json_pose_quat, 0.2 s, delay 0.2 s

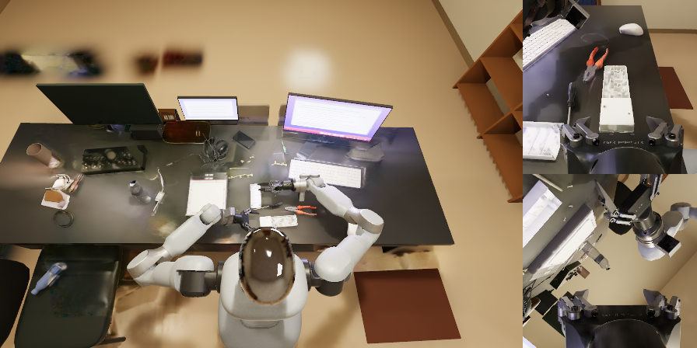R 463 6 185, -5 100 -1, -67 -3 74, 85. L 319 1 57, 6 -82 -57, -100 -8 0, 86. Camera -92 27 1413, 46 -3 -89, -2 -100 2
{"right": {"position": [0.463, 0.006, 0.185], "rotation": [0.235, -0.275, 0.657, 0.662], "gripper": 0.085}, "left": {"position": [0.319, 0.001, 0.057], "rotation": [0.315, 0.651, -0.602, 0.338], "gripper": 0.086}}

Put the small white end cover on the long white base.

{"right": {"rotation": [0.236, -0.275, 0.657, 0.661], "gripper": 0.086}, "left": {"position": [0.317, 0.041, 0.102], "rotation": [0.311, 0.651, -0.604, 0.339]}}
